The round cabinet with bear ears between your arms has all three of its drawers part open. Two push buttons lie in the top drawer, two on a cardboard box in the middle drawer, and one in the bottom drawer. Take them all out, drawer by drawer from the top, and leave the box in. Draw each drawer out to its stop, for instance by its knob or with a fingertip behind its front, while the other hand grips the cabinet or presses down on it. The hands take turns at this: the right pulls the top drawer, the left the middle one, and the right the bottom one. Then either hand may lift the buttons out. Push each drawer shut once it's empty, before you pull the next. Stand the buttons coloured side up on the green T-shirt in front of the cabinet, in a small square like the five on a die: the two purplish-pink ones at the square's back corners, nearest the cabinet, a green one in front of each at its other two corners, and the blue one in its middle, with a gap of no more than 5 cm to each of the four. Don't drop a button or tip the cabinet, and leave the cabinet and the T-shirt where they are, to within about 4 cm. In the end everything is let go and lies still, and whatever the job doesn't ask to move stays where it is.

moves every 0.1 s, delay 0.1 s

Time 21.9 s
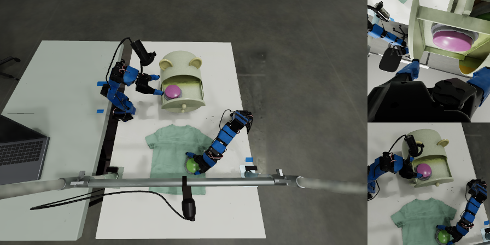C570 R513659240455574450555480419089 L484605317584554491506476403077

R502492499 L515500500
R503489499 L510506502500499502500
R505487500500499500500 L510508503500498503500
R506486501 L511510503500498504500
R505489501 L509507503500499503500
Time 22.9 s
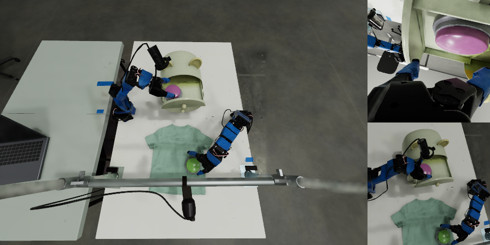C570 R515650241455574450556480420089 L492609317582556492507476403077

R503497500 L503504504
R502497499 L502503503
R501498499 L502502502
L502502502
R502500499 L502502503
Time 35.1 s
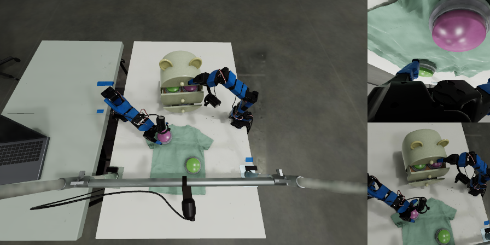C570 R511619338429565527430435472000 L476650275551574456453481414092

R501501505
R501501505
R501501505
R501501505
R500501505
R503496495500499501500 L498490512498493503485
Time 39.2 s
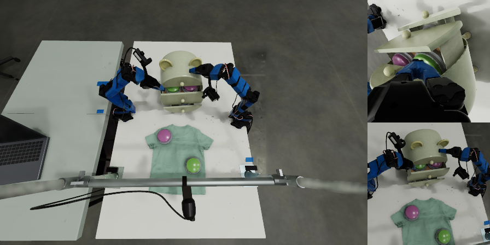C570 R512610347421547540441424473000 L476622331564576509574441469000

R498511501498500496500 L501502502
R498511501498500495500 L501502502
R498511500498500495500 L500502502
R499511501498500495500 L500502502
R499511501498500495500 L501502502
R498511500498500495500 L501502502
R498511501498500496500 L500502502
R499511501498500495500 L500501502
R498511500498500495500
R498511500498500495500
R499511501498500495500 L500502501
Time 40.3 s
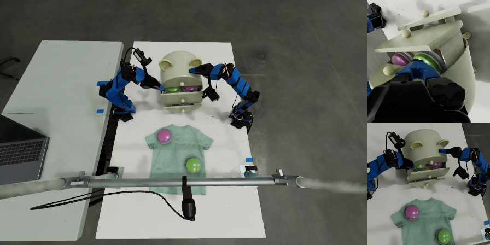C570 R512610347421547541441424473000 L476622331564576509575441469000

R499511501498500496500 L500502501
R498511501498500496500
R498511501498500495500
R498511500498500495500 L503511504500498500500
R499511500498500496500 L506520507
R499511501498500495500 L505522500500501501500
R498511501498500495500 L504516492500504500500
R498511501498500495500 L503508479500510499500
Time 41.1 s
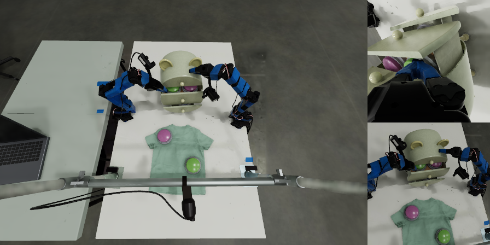C570 R512610347421547541441424473000 L479630333563577510576442471000

R499511501498500495500 L503501470500514499500
R499511500498500495500 L503498468500515499500
R498511500498500495500 L503498470500514499500
R498511501498500495500 L502499476501512499500
R499511501498500495500 L501499486500507499500
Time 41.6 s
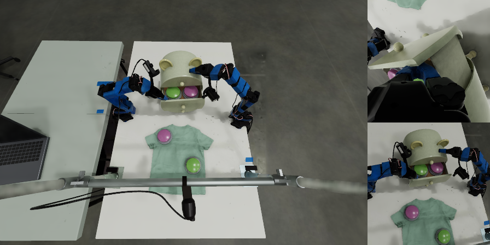C570 R512610347421547541441424473000 L480631321564577498569442457000

R499511500498500495500 L501500487500506500500
R498511500498500495500 L501500486500507500500
R498511501498500495500 L502500485500507500500
R499511501498500495500 L501500487500506500500
R499511501498500496500 L501500488500506500500
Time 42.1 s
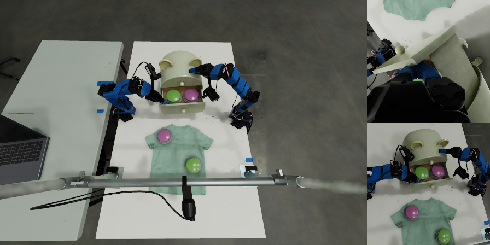C570 R512610347421547541441424473000 L480631317564577493566442452000

R498511501498500495500 L501500488500506500500
R498511500498500495500 L501500488500506500500
R499511500498500495500 L501500490500505499500
R499511501498500495500 L500500493500503499500
R498511501498500495500 L500500495
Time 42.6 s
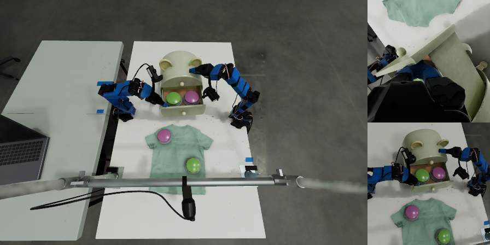C570 R512610347421547541441424473000 L480631314563577491563442449000

R498511501498500495500 L501499495
R499511501498500495500 L501498495
R499511500498500496500 L500499495
R498511501498500495500 L500500495
R498511501498500495500 L500500495
R499511500498500495500 L501499495
R499511501498500496500 L501499495
R499511501498500495500 L500499495
R498511501498500495500 L500500495
R498511501498500495500 L500500495
R499511500498500495500 L500500495
R501496498500499498514 L500494503500499499500
R503481496502499501508 L499487511500496499500
R503477496503498503505 L498487514500494499500
R510482487503495499516 L502486511503499499514
R519490477503492494517 L506482506506505498510
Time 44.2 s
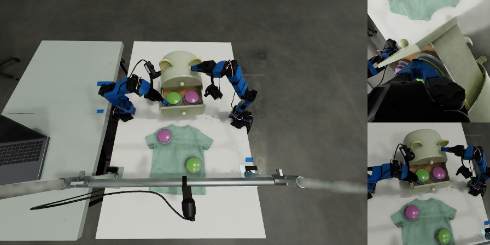C570 R515605345422548540440425473010 L480626317565576494564441451002

R515493481503493496513 L506486503505505498508
R511497482505491495516 L506491501506506498512
R509506481506488489513 L508492500509510498512
R508509480507486489518 L510494499511512497520
R506510482507485489512 L511495498511513496514
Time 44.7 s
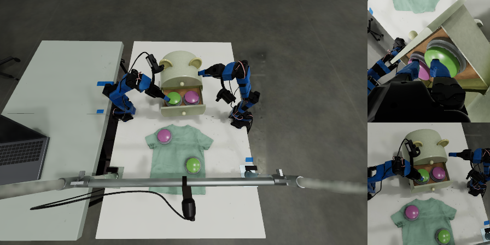C570 R521605337424556532436436458037 L484620318568573494553446435025

R504511484508485489516 L511496498511512496521
R503513485507485489510 L511496498511512497515
R503514485507486489514 L511497498511512497522
R503513485507485490510 L511497498511512496515
R502513486507485490514 L512499499511511497520
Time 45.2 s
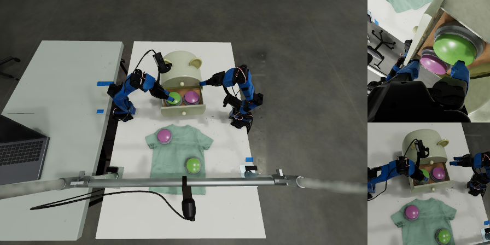C570 R523611330428566522438454436059 L489618317571571494535458416057

R502512487506486491509 L511500499510510498513
R501508491504490494506 L507501499506506499509
R501505493503492496509 L505503501504503501509
R501505493503493496508 L504505502503502502507
R501504494503493496506 L504507502503502503505
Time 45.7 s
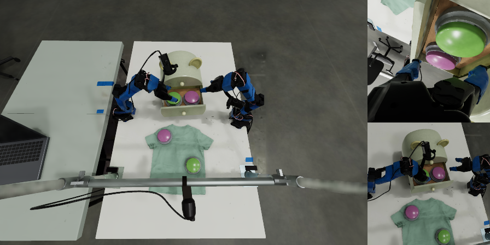C570 R523615326432572517444464425074 L494619317571570494525466409075

R501504494503493496500 L503507502503502503500
R501505494503494496500 L503507503502501503500
R501505494502494496500 L503506504502500502500
R501503496502495498500 L503504503
R501502497502497499500 L501502502
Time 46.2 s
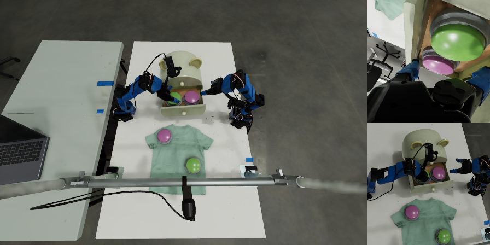C570 R524617325435575514448469420076 L495622318569573495525469408076

R500501498 L500502501
hold
R499500498
R499500498
hold
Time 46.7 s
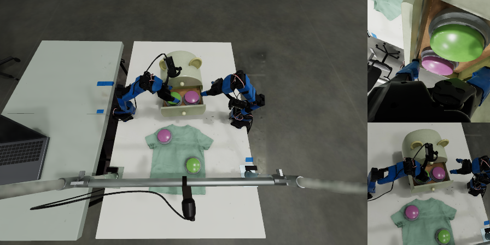C570 R524617324435575514448470420076 L495622318568573495525470408076

hold
hold
hold
hold
hold
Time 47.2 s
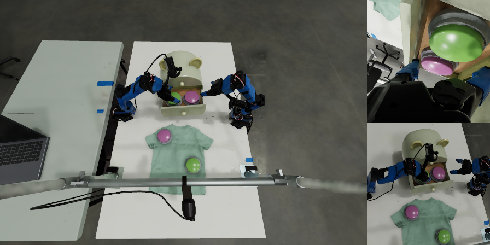C570 R524617324435575513449470419076 L495622318568573495525470408076

hold
L500507499501501504500
L499514498501501508500
L498517500500500510500
L497517502500499511500
L497515502500499509500
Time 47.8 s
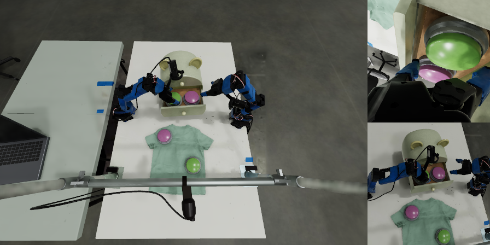C570 R524617324435575513449471419076 L494628319559581496528475407076

L499513502500499507500
L499510501500499506500
L500510500500500505500
L500506500500500503469
L500502500500500501469
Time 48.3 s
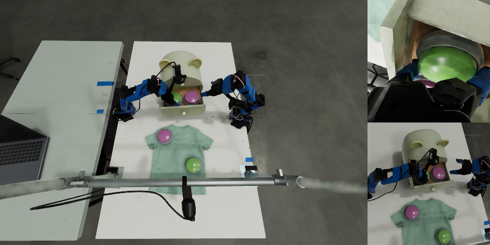C570 R524617324435575513449471419076 L494632319553585497531477408072

L500502499500500501474
L500502499500500501474
L500502499500500501474
L500490500500500495490
L500478500499500489490
L500470500499500485490
L500464500499500482490
L500475500499500487490
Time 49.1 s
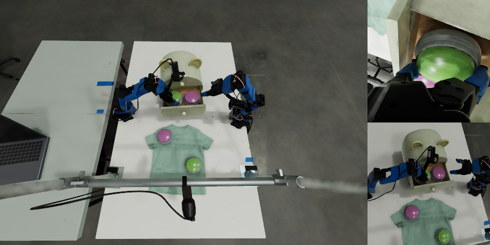C570 R524617324435575513449471419076 L494626319561579496528474408072

L499486500499500493490
L499492500500500497490
L499493500
L500494500
L500497500
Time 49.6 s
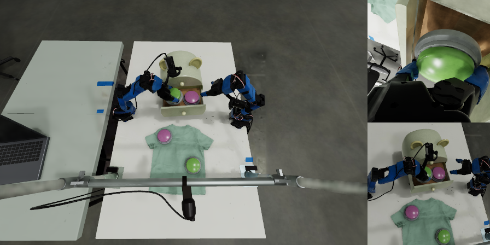C570 R524617324435575513449471419076 L494623319566575496526472408072

L500496500
L499496500
L499496500
L500496500
L500496500
L499496500
L499497500
L499496500
L499496500
L494482496499502492490
L489469491499504486490
L489466490499504485490
L490478478499509490476
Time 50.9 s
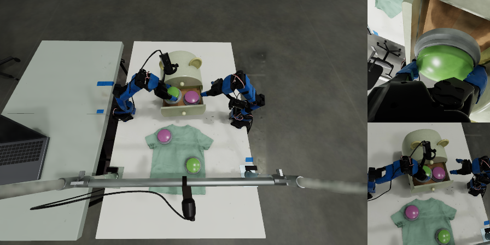C570 R524617324435575513449471419076 L492616318573568494522469408071

L489488467500514494476
L489490470500513495476
L491492471500513495490
L492494466501515496490
L492494469500514496490
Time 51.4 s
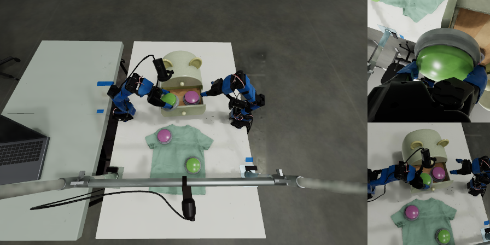C570 R524617324435575513449471419076 L488614303572565478499469405070

L493498470500513498490
L493501466501515498490
L493502467501514498490
L492505469500513499490
L490510468501513500490
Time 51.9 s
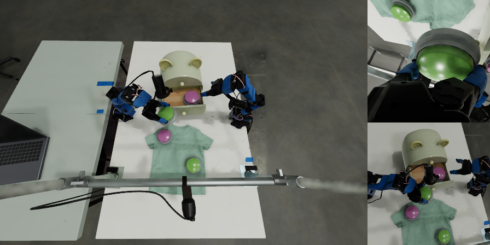C570 R524617324435575513449471419076 L485615288568564463478470407070

L489511467501514500490
L488512470501513499490
L487516471501513499490
L485518471502513500490
L490506482500508498490
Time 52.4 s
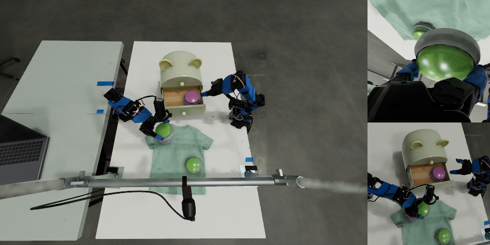C570 R524617324435575513449471419076 L479627273555569454459474413070

L492506482499507498490
L491513476500509499490
L488518469502512500490
L492512480501508500490
L493513481501507500490
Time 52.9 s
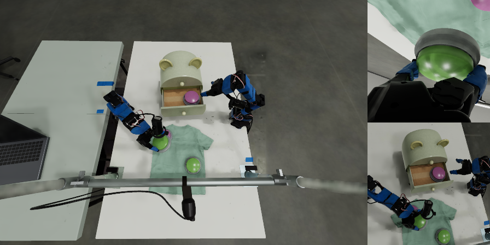C570 R524617324435575513449471419076 L475634263548571448448476418070

L492514475500508499490
L489520469502510500490
L493509479500507499490
L495506479499506498490
L494512474499507498490
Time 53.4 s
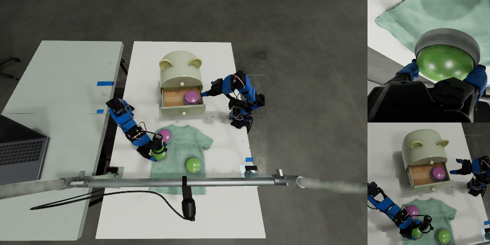C570 R524617324435575513449471419076 L472642254541573446440478423070

L492517470500509499490
L501519474498505498490
L512518477494501496490
L510513485495500497490
L504510492498501499490
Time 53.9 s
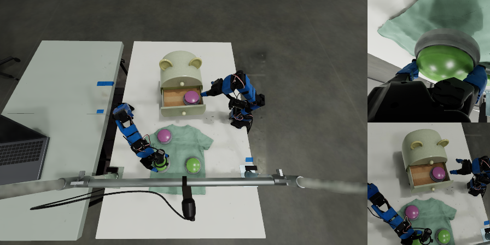C570 R524617324435575513449471419076 L473656243538573443434478428070

L502508495499501499490
L501512496
L501513497500500500490
R485499495500497501500 L500506498500500500519
R471498490500494504500 L500499498499500499519
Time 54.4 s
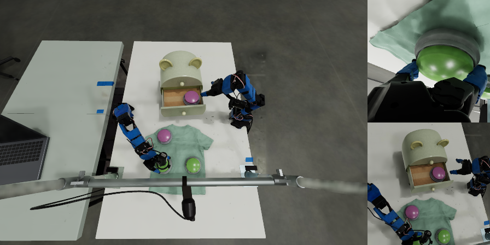C570 R522617323435575512451471418076 L474661241539572442434478429072

R475500492501494503500 L499499498499501500516
R477500493500496502500 L496490497
R475499493500496503500 L494485498499502499500
R476502493500496502500 L495483498
R486502496 L496485497498502499500
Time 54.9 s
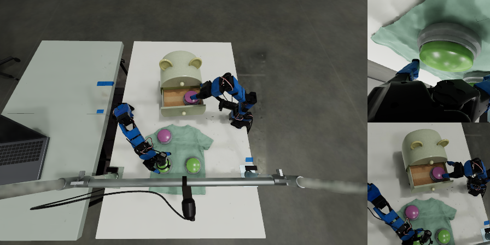C570 R510617320430572507459469414076 L474657241539570441433478429088

R493505500500500498500 L494489499
R496507502500501497500 L493486499
R497508502500501497500 L493483499
R498506502 L494489500
R498506503500501497500 L495490500500501500500
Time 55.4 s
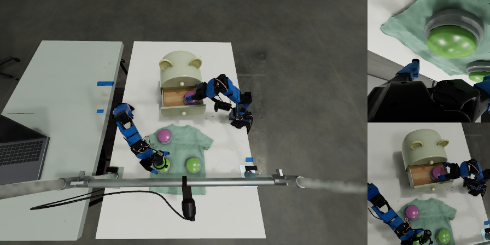C570 R507618319431572507460470414076 L473652241539570440432478430088

R498507503499501497500 L495490500
R497507503499501497500 L495490499500502500500
R498505503 L495488499
R498504503500501498500 L496492498
R499500502 L496494498
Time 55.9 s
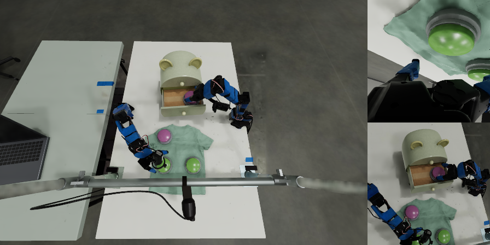C570 R506621319434575506459471414076 L471650242537573442432478430088

L497494498
L498494498
L497496498
L497497498
L497496498
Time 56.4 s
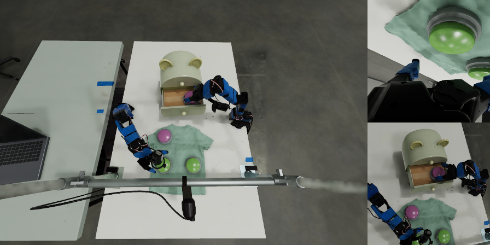C570 R505621320434575506458471414076 L471650242537572442432478430088

L498496498
L497496498
L497496498
L497495497
L497497498
L498497498
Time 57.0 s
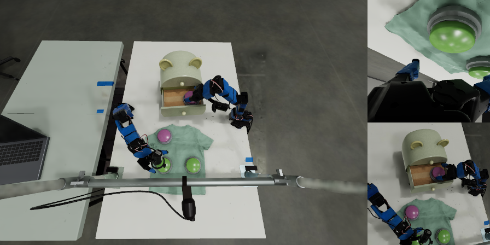C570 R505621320435575506458471414076 L471649242538572441432478430088

L498497498
L498497498
R501506502500501497500 L499493513498496501483
R501511505499502495500 L501490527496490503483
R501512506499502494500 L502487530494489503488
R501513505499502493500 L505488532494487502481
R501514504499502493500 L504489533494487503483
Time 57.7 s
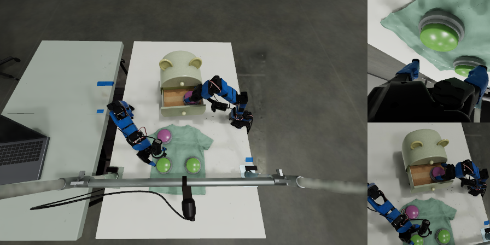C570 R506625321440580507455473415076 L471646253542570443442472423067

R502512503499501494500 L504489528495488502488
R502511502499501494500 L504488527494488502482
R502513502499501494500 L504488532493486502484
R501510502499501495500 L504489525494489501489
R501508502499501497500 L504491525495488501484
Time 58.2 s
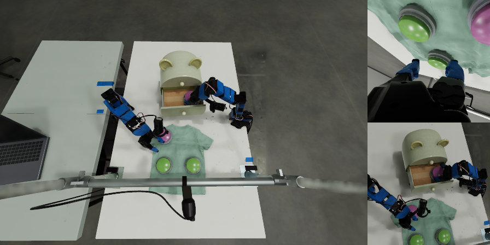C570 R507630322448585507451477416076 L474641267551567447461464416040

R500508501 L504490530494485502485
R500505501 L503491523495489501490
R500501501500501500468 L503491523495489500485
R500501501500501500468 L503492529494485501486
R500501501500501500470 L503492522495488501491
